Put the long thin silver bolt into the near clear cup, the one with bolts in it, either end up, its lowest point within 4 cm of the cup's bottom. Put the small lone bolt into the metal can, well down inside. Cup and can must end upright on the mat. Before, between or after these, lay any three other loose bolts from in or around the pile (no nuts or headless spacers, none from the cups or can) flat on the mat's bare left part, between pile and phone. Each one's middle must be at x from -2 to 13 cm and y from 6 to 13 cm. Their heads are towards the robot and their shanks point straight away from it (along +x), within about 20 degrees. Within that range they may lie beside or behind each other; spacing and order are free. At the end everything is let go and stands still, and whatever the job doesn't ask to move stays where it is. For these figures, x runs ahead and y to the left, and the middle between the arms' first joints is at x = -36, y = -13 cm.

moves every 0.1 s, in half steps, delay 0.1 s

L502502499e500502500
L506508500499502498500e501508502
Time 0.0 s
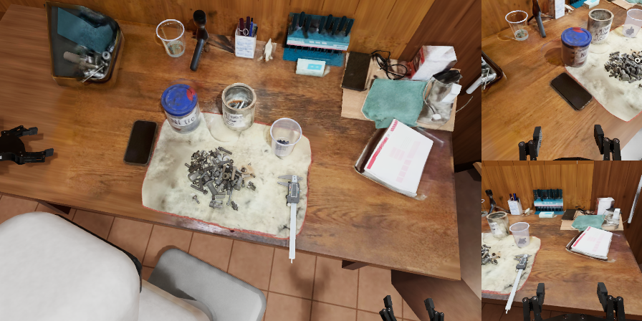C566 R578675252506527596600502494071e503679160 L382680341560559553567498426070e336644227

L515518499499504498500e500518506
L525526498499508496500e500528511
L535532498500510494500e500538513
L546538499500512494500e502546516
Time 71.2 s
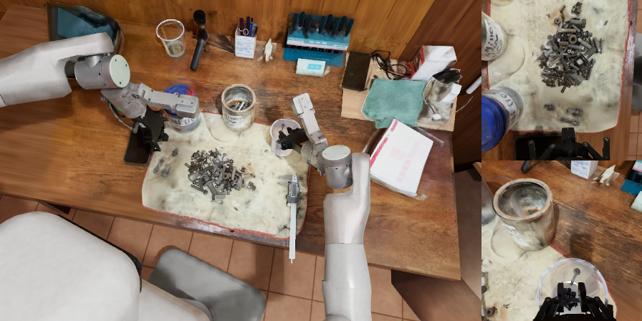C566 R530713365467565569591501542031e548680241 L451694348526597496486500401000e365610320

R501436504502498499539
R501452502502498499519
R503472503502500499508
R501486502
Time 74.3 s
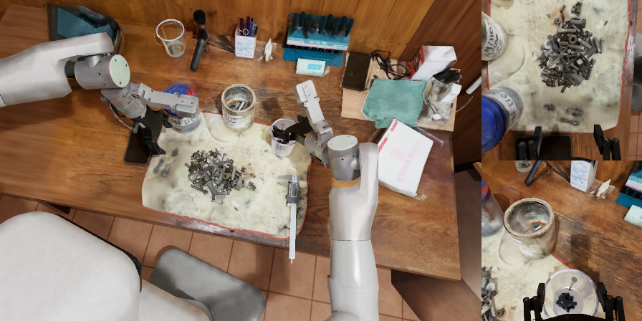C566 R530703365467564569590500543069e550677243 L451694348526597496486500401069e365610320

hold
hold
hold
hold
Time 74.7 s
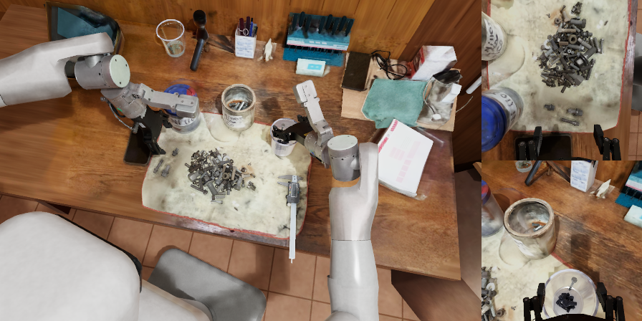C566 R530703365467564569590500543069e550677243 L451694348526597496486500401069e365610320

done
